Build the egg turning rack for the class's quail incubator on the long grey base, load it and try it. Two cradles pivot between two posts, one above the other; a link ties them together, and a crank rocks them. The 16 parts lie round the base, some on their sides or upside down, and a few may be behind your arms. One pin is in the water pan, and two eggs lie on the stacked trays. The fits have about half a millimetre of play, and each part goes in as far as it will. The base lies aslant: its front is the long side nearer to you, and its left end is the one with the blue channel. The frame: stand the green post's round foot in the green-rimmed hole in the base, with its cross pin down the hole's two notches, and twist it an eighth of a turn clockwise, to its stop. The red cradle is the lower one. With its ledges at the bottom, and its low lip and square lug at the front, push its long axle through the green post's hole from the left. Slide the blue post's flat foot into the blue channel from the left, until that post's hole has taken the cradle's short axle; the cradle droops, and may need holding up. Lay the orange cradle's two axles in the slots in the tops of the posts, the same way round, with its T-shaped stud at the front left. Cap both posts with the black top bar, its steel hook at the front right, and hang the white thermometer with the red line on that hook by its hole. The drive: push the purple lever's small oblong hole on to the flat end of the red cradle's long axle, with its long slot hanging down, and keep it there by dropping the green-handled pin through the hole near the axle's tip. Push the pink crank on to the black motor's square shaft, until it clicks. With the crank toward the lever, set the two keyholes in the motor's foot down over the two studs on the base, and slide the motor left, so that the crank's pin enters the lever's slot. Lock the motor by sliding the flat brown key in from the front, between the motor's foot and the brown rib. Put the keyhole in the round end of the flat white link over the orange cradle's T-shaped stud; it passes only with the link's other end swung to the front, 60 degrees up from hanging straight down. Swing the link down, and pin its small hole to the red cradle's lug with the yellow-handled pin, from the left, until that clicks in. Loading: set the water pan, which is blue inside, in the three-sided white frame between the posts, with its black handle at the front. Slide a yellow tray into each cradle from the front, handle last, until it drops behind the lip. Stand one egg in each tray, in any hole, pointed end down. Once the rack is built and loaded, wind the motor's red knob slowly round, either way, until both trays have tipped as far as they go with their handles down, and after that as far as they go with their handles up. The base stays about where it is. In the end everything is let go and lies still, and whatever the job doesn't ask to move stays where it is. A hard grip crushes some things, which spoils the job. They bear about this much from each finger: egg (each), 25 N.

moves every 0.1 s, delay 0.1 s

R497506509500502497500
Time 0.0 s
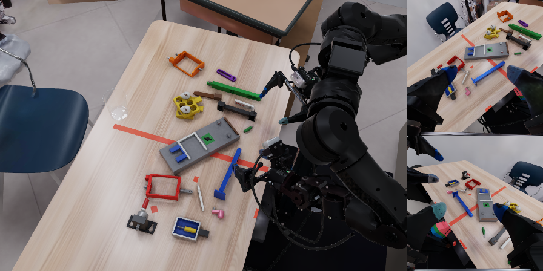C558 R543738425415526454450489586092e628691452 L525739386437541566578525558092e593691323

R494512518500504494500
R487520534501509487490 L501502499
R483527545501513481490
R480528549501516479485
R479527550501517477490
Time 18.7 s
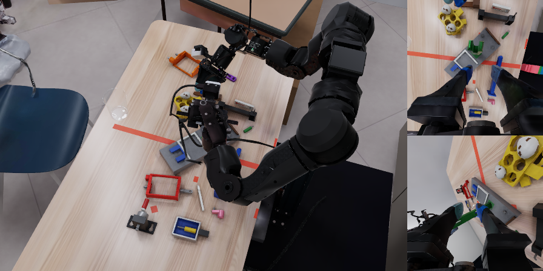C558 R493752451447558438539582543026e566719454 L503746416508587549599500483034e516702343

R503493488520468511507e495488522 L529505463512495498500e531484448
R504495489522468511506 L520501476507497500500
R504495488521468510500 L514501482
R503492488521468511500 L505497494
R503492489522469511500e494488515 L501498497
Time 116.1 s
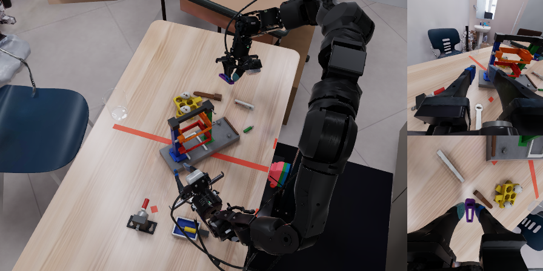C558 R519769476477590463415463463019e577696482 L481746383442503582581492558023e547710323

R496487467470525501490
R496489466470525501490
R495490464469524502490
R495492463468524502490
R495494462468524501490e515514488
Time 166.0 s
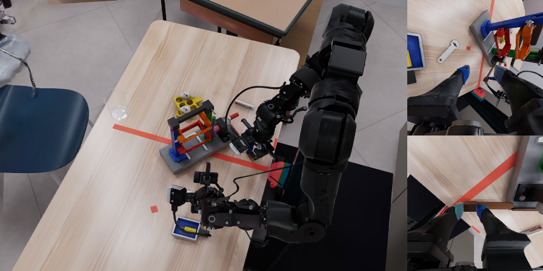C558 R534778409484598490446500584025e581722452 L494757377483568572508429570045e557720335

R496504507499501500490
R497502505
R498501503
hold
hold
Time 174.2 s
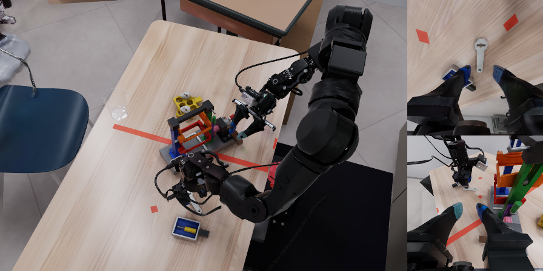C558 R519754413432526431433515572027e595712466 L491780375499600500585501553041e531715342

R502491488482498515500
R501492491485499513500
R503496493490499508500
R504499495494499503500
R503499497497499501500
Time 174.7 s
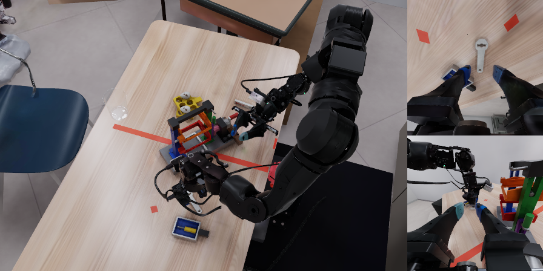C558 R520750409432491428427517567024e591717460 L491780375499600500585501553041e531715342

R502500496
R501499496
R501499496
R501499496
R501499497
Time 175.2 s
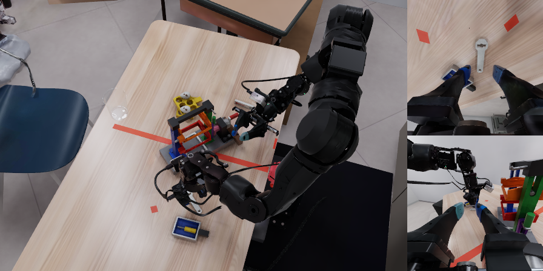C558 R520750409432490427427517566024e591717460 L491780375499600500585501553041e531715342

hold
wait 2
L500508500
L500516500
L501519499
L501518500
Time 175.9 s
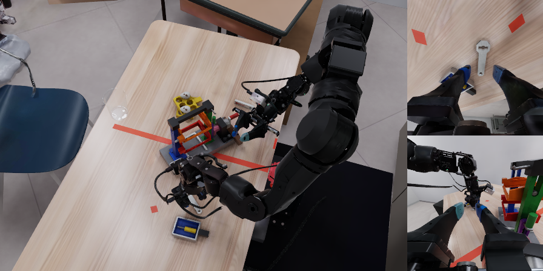C558 R520750409432490427427517566024e591717460 L490784375499600500584501554041e530715343

L501510500499501499460
L501503500499501499460
L500500501500501500475
L500500501500501500487
L501500500500500500487
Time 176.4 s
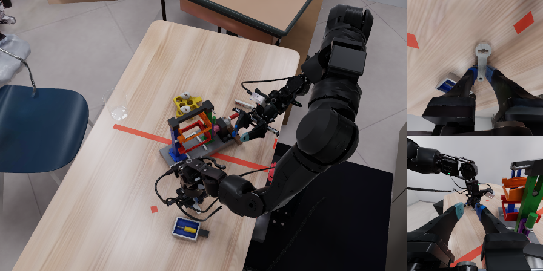C558 R520750409432490427427517566024e591717460 L490787375500600500585500553014e530715344

L500500500500500500487
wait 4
L501494500
L501488499
L503483501505503510490
L506481502507506518490
L514478509510512524490
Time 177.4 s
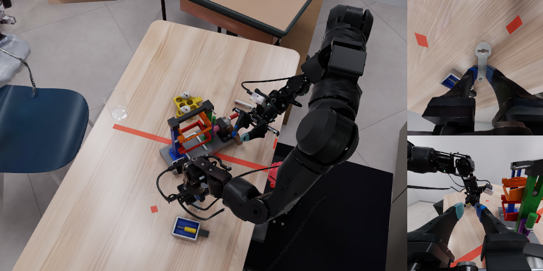C558 R520750409432490427427517566024e591717460 L491782375491599503586506551014e534715339

L515474517513515530490
L519473518514515530490
L522474519514515529490
L521475518513515530490
L522476518513515529490
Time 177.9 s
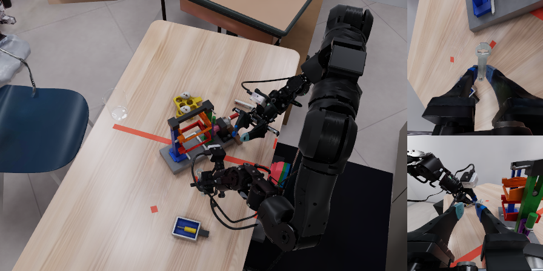C558 R520750409432490427427518566024e591717460 L498768385440572536580550534014e549710323

L523478518513514529490
L522479517512513529490e522502500
L521485515510511524490
L519487514509509521490
L515491510506506515490
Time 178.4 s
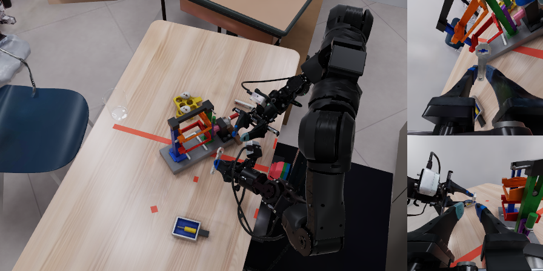C558 R520750409432490427427518566024e591717460 L507756394427529562557576532014e558710321

L515497509503503508490e520507509
L509499505501501504490e518504507
L502502499
L499501497
hold
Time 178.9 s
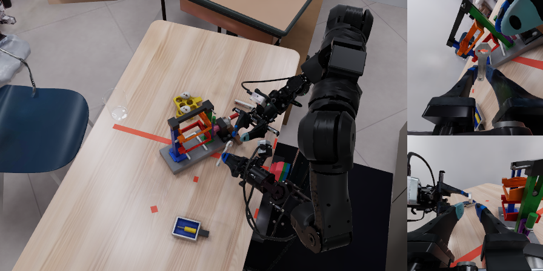C558 R520750409432490427427518566024e591718459 L511754397427517566549581533014e564712324

hold
R494497493
R488494487501500500500
R484493484
R483495486
R490498493501501501476
